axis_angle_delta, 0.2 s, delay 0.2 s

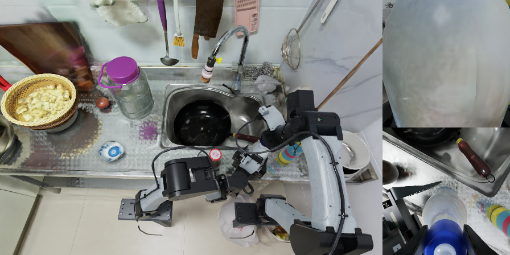R 209 -204 231, 30 17 -94, 50 -86 0, 30. L 208 -202 104, 80 -59 -3, -59 -80 0, 83. Camera -99 35 845, 49 3 -87, 4 -100 -1

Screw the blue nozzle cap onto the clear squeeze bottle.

right position: 0.0 0.3 -0.2; rotation: 0.83 -0.14 0.54 0.8; gripper: 1.9
left rotation: -0.60 -0.67 0.43 0.2; gripper: 8.2
